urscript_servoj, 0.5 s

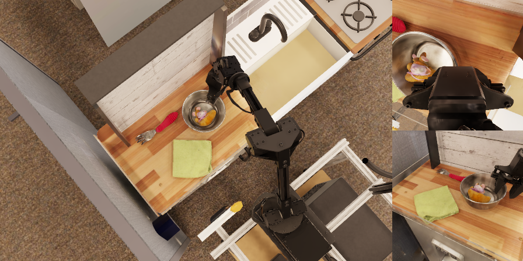R joints -18 29 4 16 67 -41, 346 -76 42, -8 26 -96, 24 -93 -27, 31. Camera 122 184 1194, 15 -13 -98, -63 -78 1
servoj([-0.3171, 0.5144, 0.0669, 0.2724, 1.1631, -0.7073])
rq_move(97)

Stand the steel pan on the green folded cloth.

servoj([-0.3105, 0.4752, 0.0567, 0.2666, 1.2073, -0.6858])
rq_move(255)
